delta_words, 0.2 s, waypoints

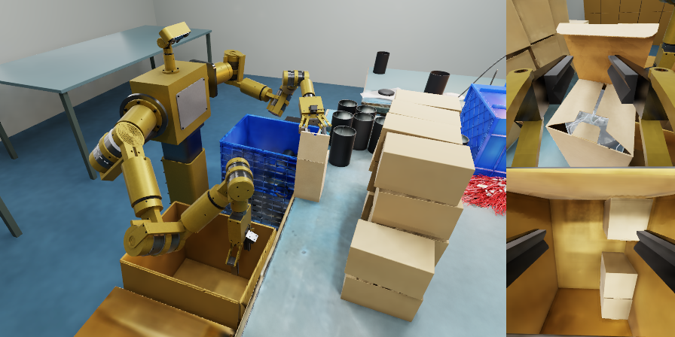R -38 827 660, 0 100 0, -35 0 -94, 91. L 218 512 907, 0 27 -96, -100 5 1, 40. Camera 736, 0 56 83, 100 0 0

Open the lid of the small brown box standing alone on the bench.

R left 2 down 1 near 1 L left 5 up 4 near 10 tipaway 0 open 1
